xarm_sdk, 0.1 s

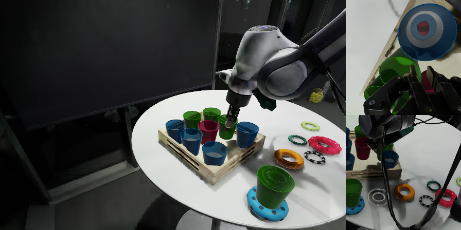R 668 109 80, 20 -2 -98, -61 78 -14, 27. Camera 286 563 448, 76 -42 -49, -51 -86 -4
arm.set_servo_cartesian([667.8, 109.1, 80.2, -171.9, 8.1, -140.9])
arm.set_gripper_position(260)

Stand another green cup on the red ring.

arm.set_servo_cartesian([674.9, 113.3, 73.3, -172.0, 8.9, -142.0])
